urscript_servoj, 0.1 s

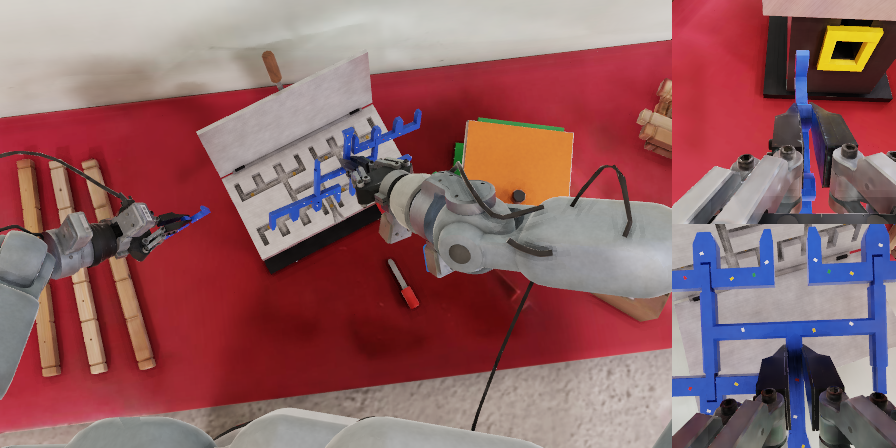R joints 24 61 -90 111 -65 -1 -31, 443 104 316, 42 59 -69, -58 76 29, 10. L joints 82 -34 -19 -71 -30 -15 49, 351 365 128, 46 -64 -61, -79 -62 5, 8. Camera 122 68 1431, 20 3 -98, 16 -99 0
servoj([0.4150, 1.0603, -1.5722, 1.9392, -1.1262, -0.0211, -0.5357]) # right
rq_move(231) # right
servoj([1.4290, -0.5939, -0.3365, -1.2447, -0.5295, -0.2560, 0.8518]) # left
rq_move(235) # left

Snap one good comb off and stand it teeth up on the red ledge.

servoj([0.2557, 0.9943, -1.3889, 1.9355, -0.8356, -0.1410, -0.5614]) # right
rq_move(255) # right
servoj([1.1198, -0.6679, -0.1748, -0.9849, -0.3265, -0.2869, 0.9585]) # left
rq_move(255) # left
